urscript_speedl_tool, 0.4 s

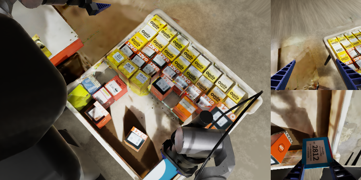R 117 976 11, -13 98 -12, 70 0 -72, 51. L -114 859 582, 74 56 37, 44 1 -90, 103. Camera 1104, 0 96 26, 100 0 0

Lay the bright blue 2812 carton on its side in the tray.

speedl(in_tool([0.000, 0.002, 0.007, 0.00, -0.01, 0.00]), a=5) # right
rq_move(228) # right
speedl(in_tool([0.000, 0.000, 0.000, 0.00, 0.00, 0.00]), a=5) # left
rq_move(0) # left
